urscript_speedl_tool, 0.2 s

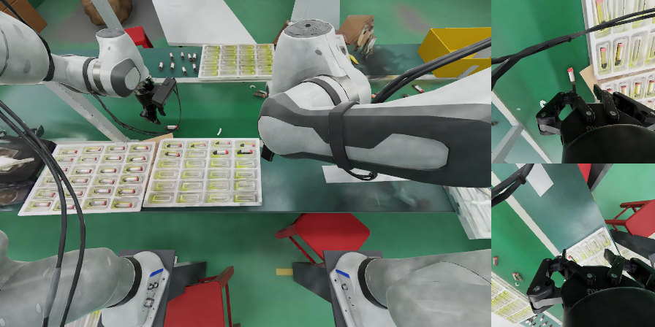R 88 485 297, 0 100 0, -57 0 -82, 88. L -386 598 533, -6 100 1, -25 0 -97, 47. Camera 708, -2 89 45, 100 2 0

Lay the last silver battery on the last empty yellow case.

speedl(in_tool([0.003, -0.001, -0.001, 0.01, 0.00, 0.01]), a=5) # right
rq_move(1) # right
speedl(in_tool([0.004, -0.066, 0.103, -0.03, 0.15, -0.41]), a=5) # left
rq_move(122) # left
